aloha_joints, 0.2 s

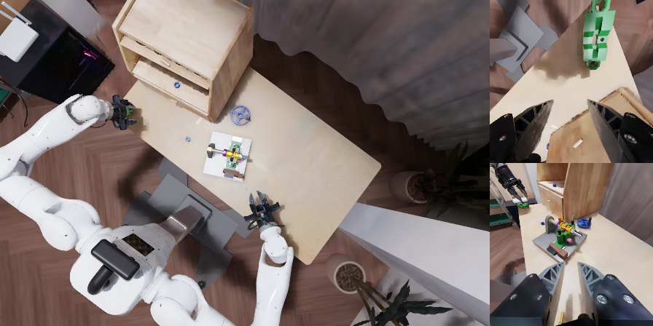R joints 33 2 -57 -112 57 9 35, 389 -227 164, 40 68 -61, 87 -49 2, 21. L joints -33 4 54 -99 138 -36 38, 372 419 94, 31 -18 -93, 65 76 7, 57. Camera 429 -148 1280, 4 3 -100, 58 -81 0
[-0.573, 0.077, 0.941, -1.736, 2.410, -0.628, 0.660, 0.66, 0.582, 0.036, -0.988, -1.950, 0.987, 0.148, 0.605, 0.24]

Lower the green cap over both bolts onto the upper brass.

[-0.557, 0.075, 0.930, -1.687, 2.476, -0.655, 0.699, 0.67, 0.582, 0.037, -0.988, -1.950, 0.986, 0.148, 0.605, 0.23]
